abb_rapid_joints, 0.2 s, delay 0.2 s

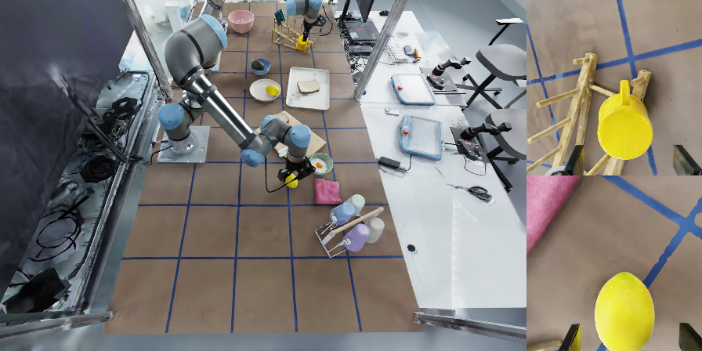R joints 55 -66 101 -127 -90 21, 561 -606 70, 0 0 -100, -84 -55 0, 85. L joints -85 -125 -79 -63 120 18, 709 435 148, 0 51 -86, -21 -84 -50, 78. Camera 423 -1126 1010, 1 49 -87, 100 0 1
T_ROB_R: MoveAbsJ [54.6,-66.4,101.2,-126.5,-90.2,21.3], vmax, fine, tool0;
T_ROB_R: g_MoveTo 84.5;
T_ROB_L: MoveAbsJ [-85.5,-124.8,-78.8,-62.9,120.0,18.5], vmax, fine, tool0;
T_ROB_L: g_MoveTo 77.7;

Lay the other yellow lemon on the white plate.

T_ROB_R: MoveAbsJ [54.7,-64.5,102.3,-129.3,-90.2,21.7], vmax, fine, tool0;
T_ROB_R: g_MoveTo 83.9;
T_ROB_L: g_MoveTo 77.6;
